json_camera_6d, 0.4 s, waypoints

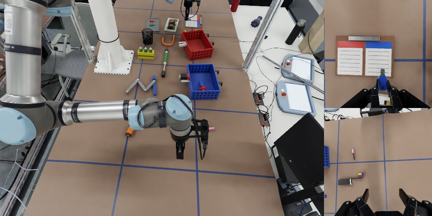R 81 160 816, 10 54 84, -9 84 -53, 87. L 222 -813 1740, -1 57 82, -9 82 -57, 26. Camera 1014, 1 -58 -82
{"right": {"position": [0.081, 0.160, 0.816], "rotation": [0.991, 0.026, -0.131, -0.092, 0.842, -0.531], "gripper": 0.087}, "left": {"position": [0.222, -0.813, 1.740], "rotation": [0.996, 0.079, -0.037, -0.086, 0.818, -0.569], "gripper": 0.026}}

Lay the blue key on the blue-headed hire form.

{"right": {"position": [0.081, 0.160, 0.816], "rotation": [0.991, 0.026, -0.131, -0.092, 0.842, -0.531], "gripper": 0.087}, "left": {"position": [0.273, -0.796, 1.782], "rotation": [0.995, 0.090, -0.046, -0.100, 0.816, -0.569], "gripper": 0.000}}
